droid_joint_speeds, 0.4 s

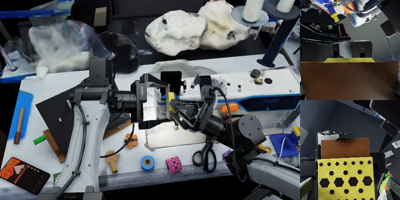R joints 23 61 18 60 -34 78, 254 2 287, 51 83 24, 43 0 -90, 82. L joints -6 79 72 -54 73 -91, 261 20 297, 3 -97 -25, 89 -9 46, 89. Camera -95 109 820, 58 -7 -81, -13 -99 0

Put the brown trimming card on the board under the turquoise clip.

[0.00, 0.00, 0.01, -0.01, 0.00, 0.00, 0.16, 0.00, 0.00, 0.00, 0.00, 0.00, 0.00, 0.23]
